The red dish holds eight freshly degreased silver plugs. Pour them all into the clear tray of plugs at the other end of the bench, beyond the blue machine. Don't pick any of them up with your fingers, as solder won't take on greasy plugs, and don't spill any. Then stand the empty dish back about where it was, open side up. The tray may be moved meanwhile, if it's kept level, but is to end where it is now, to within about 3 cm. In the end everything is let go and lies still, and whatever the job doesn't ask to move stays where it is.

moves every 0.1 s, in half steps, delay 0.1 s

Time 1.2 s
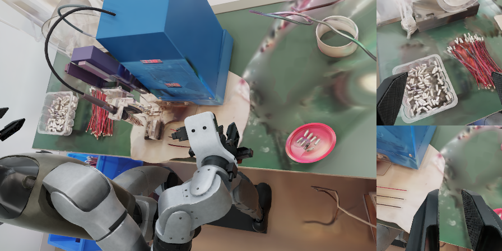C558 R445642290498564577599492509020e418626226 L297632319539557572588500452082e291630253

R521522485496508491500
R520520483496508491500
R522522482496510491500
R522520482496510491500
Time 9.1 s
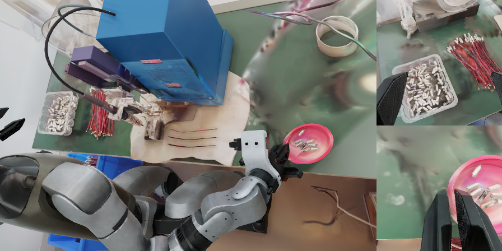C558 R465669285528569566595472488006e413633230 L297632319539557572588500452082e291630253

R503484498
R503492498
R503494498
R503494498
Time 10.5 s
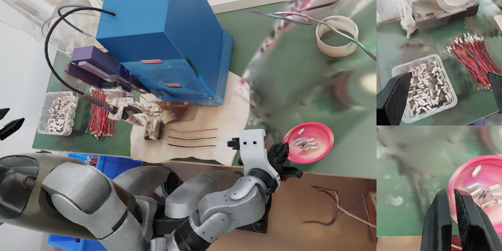C558 R465667284528569567595472489006e414632229 L297633318540557572587499452069e291630252

R476496500500482500494 L529514485490510485500
R473498497500482500494 L530514484489510484500e497486482
R473500497498482501494 L531514485488510486500e495482479
R473498499500482500494 L532512487490512485500
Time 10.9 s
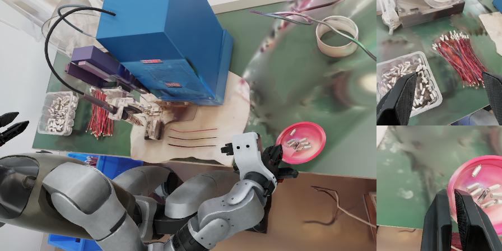C558 R462666283522569569596471499006e413631227 L302635316549558566584488448063e291630251

R470500499500482503494 L532510490491512484500
R470498499501482502494 L528510488490510485500
R470500499501482502494 L529512485490510485500
R470500499500480500494 L530514484489510484500e498488487
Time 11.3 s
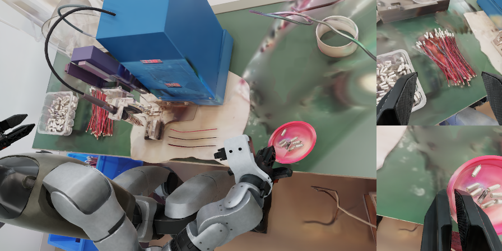C558 R458665283515569571595470508006e412629226 L307637314557557559580479444063e291628249

R472500498500482503494 L530512484490510485500e497486485
R471500496500482503494 L531510485490512485500
R472500495500482503494 L532508490490512485500
R472500495498482501494 L528510488488510486500
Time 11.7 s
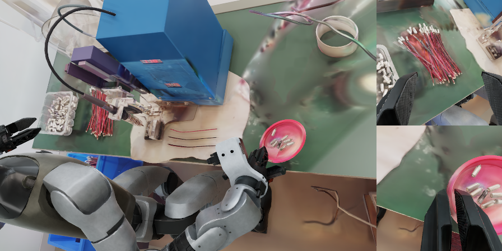C558 R454665283508569572594470519006e412628224 L312640311565555552574468441063e291627248

R472502495498480501494 L530512487488508486500
R471500496498480501494 L531512485488508486500
R472500495500480503494 L530512487490508485500e499494496
R472500495500482503494 L531510485490510485500e497492495
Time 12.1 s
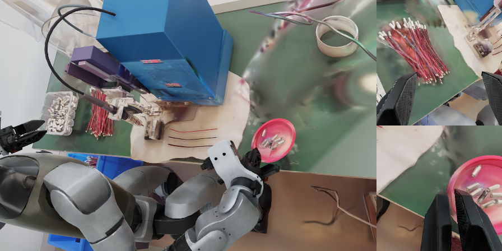C558 R450664282500570572591470529006e412627223 L317642309571554545569459440063e291627248

R471500496500480503494 L533510484489510484500
R472500495500482503494 L531508488491510487500
R472500495500480503494 L530508487488510486500
R471500493500480503494 L531510485488508486500
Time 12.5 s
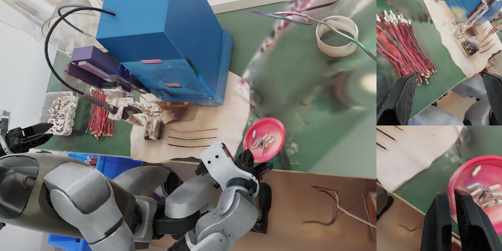C558 R446664281492570571587470539006e412626223 L322644307578550538562450440063e291627248

R472500495498480501494 L529510485488508486500
R471500493498482501494 L531510485488508486500
R471500493500480503494 L533510484485508486500
R472498495500480503494 L531508485485508486500e495496503
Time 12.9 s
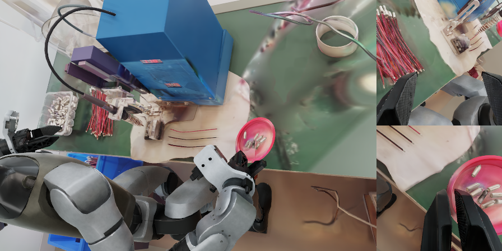C558 R442663281484570569581469549006e412625222 L327647305582547531556442441063e291628249

R472498495500480503494 L531508485485508486500e495494503
R471500493498480504494 L533508484486508488500
R471500493498480504494 L532506487488506486500
R472500495498480504494 L533508484486506488500
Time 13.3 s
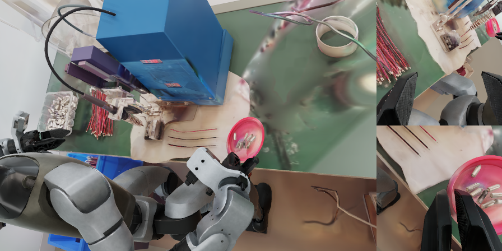C558 R438662280476571566574469559006e413624222 L331649303586544524550433444063e291628250

R471500493500480503494 L536508485484508487500
R472500495500480503494e511482495 L533508484485506489500e496500508
R471500493500480503494e513478494 L533506484484506487500e495498506
R471498496498478504494 L533504484485508486500
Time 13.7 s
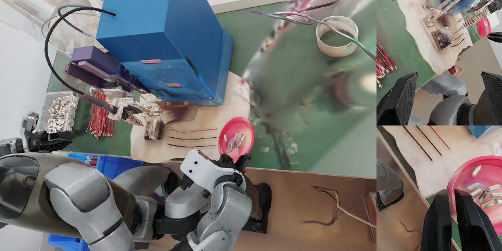C558 R434662280468572562566470569006e414623222 L337651301589541518544427449063e292630251

R471498496501480504494 L532504487487508485500
R472498495500480503494 L533506484486508488500
R469498495500480503494 L535506483484506487500
R472498495498480504494e516480499 L533504484484506487500e499502508
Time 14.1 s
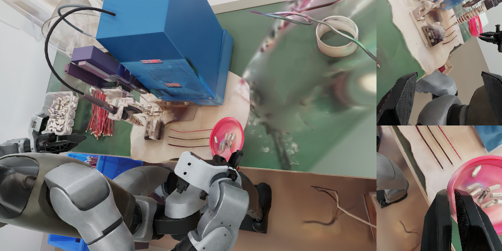C558 R430661279461572557557470577006e417621222 L342652299592536512538420453063e292631253

R472498495498478504494e519478499 L533506482484508487500e497500509
R471498496498478504494 L535504483485508486500
R472500495501480504494 L534504486485506486500
R471498493500480503494 L534502486485506486500
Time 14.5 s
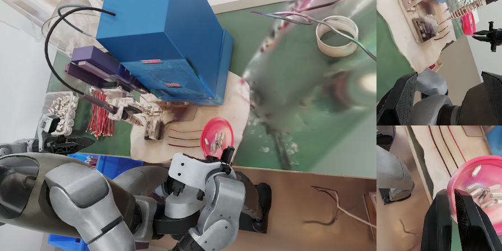C558 R426661279454573551546471584006e420618222 L347654297595532506532414460063e292632254

R471498493500478503494e517482503 L533504482484508487500
R472498495500478503494e521480505 L533502482485508486500e501506512
R472498495499478506494 L533504482484508487500e499504513
R471498496499480506494 L535502483485508486500
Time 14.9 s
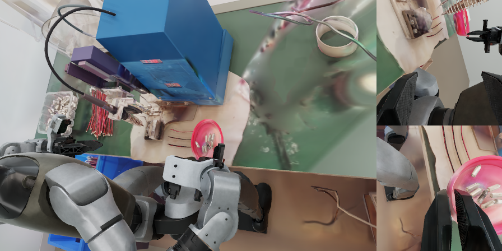C558 R422660278447573543533471590006e422615223 L351656294596527501526409466063e294635256

R472498495498480504494 L534500486485508486500
R472496495500478503494 L536500485485508486500
R471498493500476503494e518484509 L535502483484508484500
R474498494500478503494e520480511 L533502482484508484500
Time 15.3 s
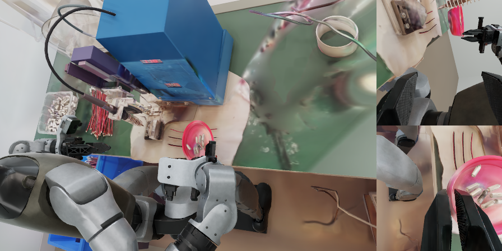C558 R418660278442573535521471594006e424614224 L357658293598521496519406473063e295636258

R471498493498478504494 L533502482485508486500
R471498493499478506494 L535504483486506488500
R472498495498478504494 L532502483488506489500e508508511
R472498495498478504494 L532504483486508490500e506508513
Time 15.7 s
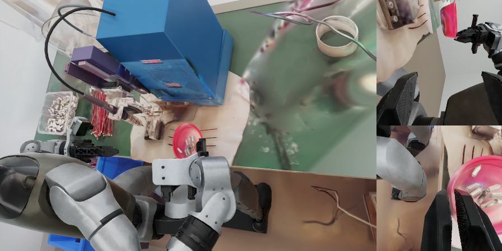C558 R414659277438574526507472596006e428612226 L362659290599514492512403481063e298639260

R471496493497478502494 L534500486486508488500
R474498494497478502494e517486515 L536496485487506485500
R474498494498478501494e519484516 L536498485488506486500
R474500494498478501494 L536498485490506490500
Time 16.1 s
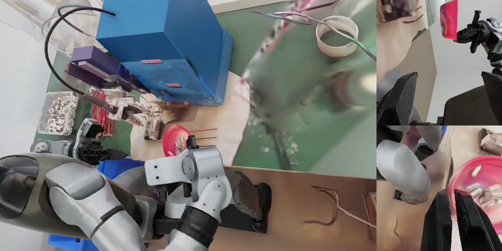C558 R410658277435574516493472596006e430611229 L367661288599508488507401488063e300641261

R473500492498480504494 L534498486490506490500
R475500493497480502494 L531498485493506493500
R478500493497482502494 L530498487494506495500
R478500493497482502494 L528496488495506493500
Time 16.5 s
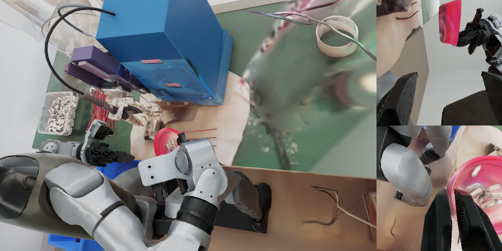C558 R406658276433574507480472594006e433609232 L372661287599504486503400493063e303643262

R481500494497486502494e511490516 L526496489497506495500
R481500494496484501494e513488518 L519496489499504496500
R482500495498484501494 L513492491
R482500495498486501494 L508492494
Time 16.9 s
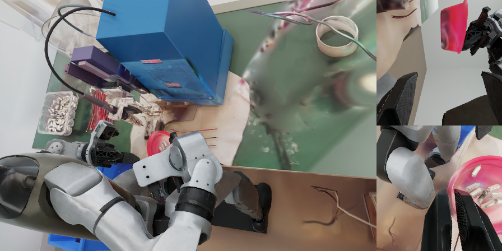C558 R403657276433574499470473592006e435608235 L375662286599503485502400495063e306644262

R484502494497488502494 L507490495
R487502495496490501494 L507490495
R488502496496492501494 L507490495
R488502496497492500494 L507490495
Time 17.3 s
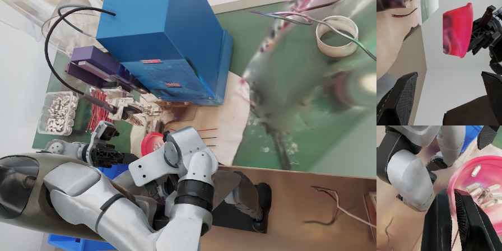C558 R401657276433574494463473589006e436608237 L375662285599502484502400495063e306644262

R488502496498492501494 L503492498
R489502495497492502494 L502494499
R489502495496492501494e509492516 L500496500
R489500495496492501494e510492518
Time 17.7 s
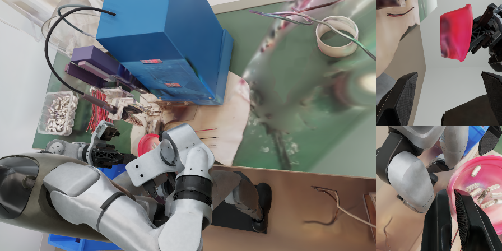C558 R399657276434574490458473587006e437608239 L376661285599501484501400495063e306644262

R488500496498492501494
R487500499500494503494
R489502498498492501494
R489502498496492501494
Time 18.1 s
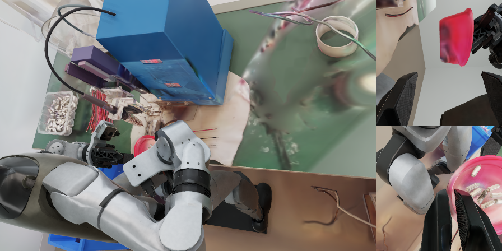C558 R397656275434574487453473584006e438607241 L376661285599501484500400495063e306644262

R489502495496492501494
R488502494496492501494
R489500495496494501494
R493502497
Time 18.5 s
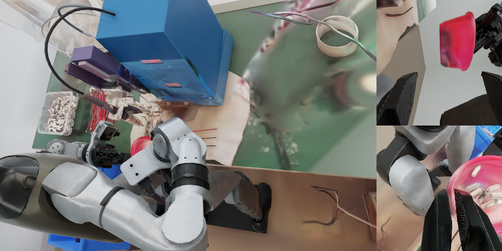C558 R396656275435574483449474582006e439608243 L376661285599501484500400495063e306644262

R498502497
hold
hold
hold
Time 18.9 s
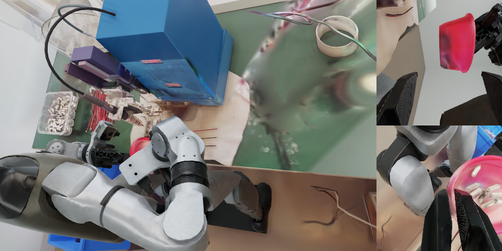C558 R395656275436574481447475581006e439608244 L376661285599501484500400495063e306644262

hold
hold
hold
hold
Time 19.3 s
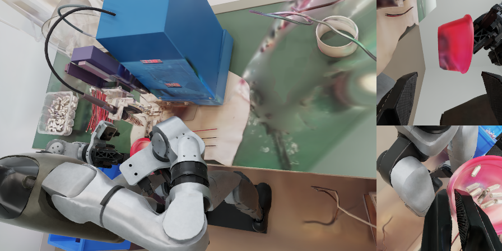C558 R395656275435574481448475582006e439608244 L376661285599501484500400495063e306644262

hold
L508498501499498498490
L515496504499498498490
L520494508499496498494
L513496505
L511498502
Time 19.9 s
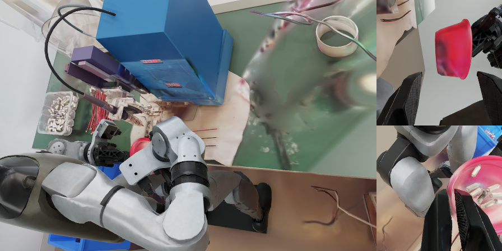C558 R395656275435574481448475582006e439608244 L378660286599500485499400495053e308645262

L513500501
L516498501
L516498501
L513500501
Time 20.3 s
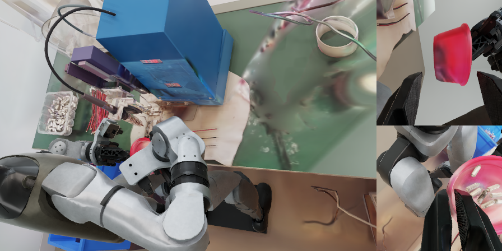C558 R395656275435574481448475582006e439608244 L380660286599500485499400494053e309646262

L512500499
L510502498
L512500496
L512502496
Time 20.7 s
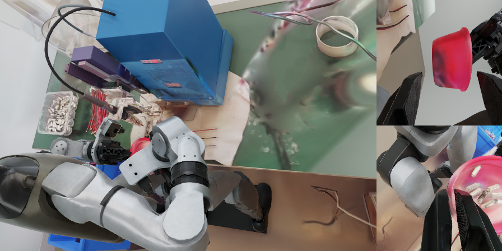C558 R395656275435574481448475582006e439608244 L381660287599500486499400494053e311646263

L512502496
L511502495
L512502496
L509502496
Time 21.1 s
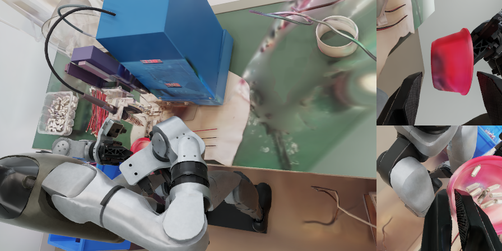C558 R395656275435574481448475582006e439608244 L383659287599500486499400495053e312647263

L509504496
L510504498
L512504496
L512506496
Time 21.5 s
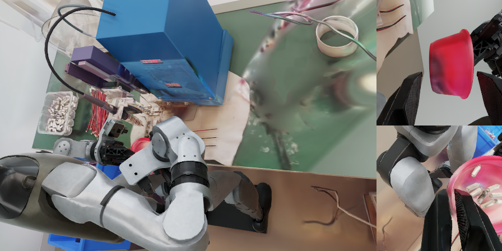C558 R395656275435574481448475582006e439608244 L384659286599499486499400495053e313647262

L509506496
L506506498
L503504498
L503504498
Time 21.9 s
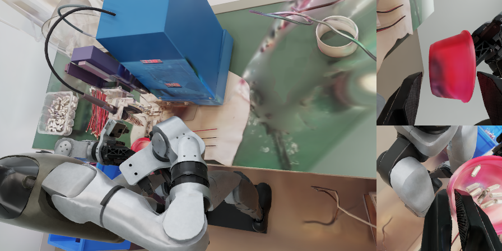C558 R395656275435574481448475582006e439608244 L385659286599500486499400495053e313647262

L503504498
L503504498
L502504496
L500504497
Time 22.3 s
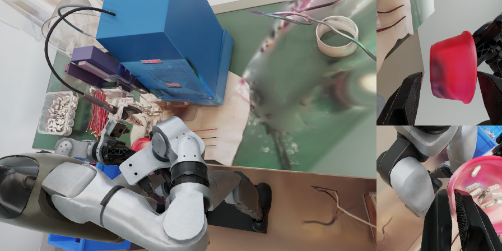C558 R395656275435574481448475582006e439608244 L386659286599500486499400495053e314647262

hold
hold
L500500500500498500494
L500500500500498500494
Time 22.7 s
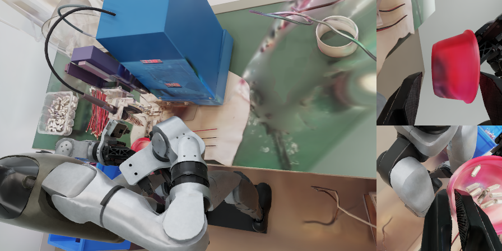C558 R395656275435574481448475582006e439608244 L386660286599500486500400495052e314647262

L500500500500498500488
L501498502502500499488
L501498502502500499488
L500498500502500499488
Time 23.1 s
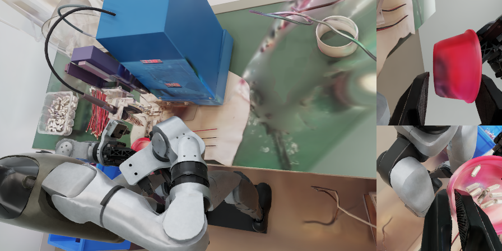C558 R395656275435574481448475582006e439608244 L386660286599500486500400495037e314647262

L500498500500500500488
L500498500500500500488
L500498500500500500494
L500498500500500500494
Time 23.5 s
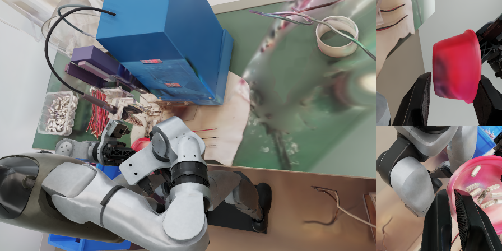C558 R395656275435574481448475582006e439608244 L386660286599500486500400495035e314647262

L500498500500500500494
L500498500499500498504
hold
hold
